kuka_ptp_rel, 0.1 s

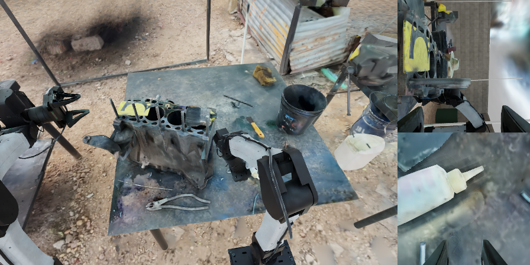R joints 12 98 62 -59 23 100, 279 -320 52, 1 -41 -91, -100 -4 1, 28. L joints 11 111 89 20 86 -89, 474 231 323, 26 -96 0, 1 0 100, 65. Camera -90 -86 799, 63 -9 -77, -14 -99 0

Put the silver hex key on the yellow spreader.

R: PTP_REL {A1 -1.12, A2 -0.90, A3 -0.07, A4 0.72, A5 -1.96, A6 -8.15}
R: GRIP(27.2)
L: GRIP(65.2)
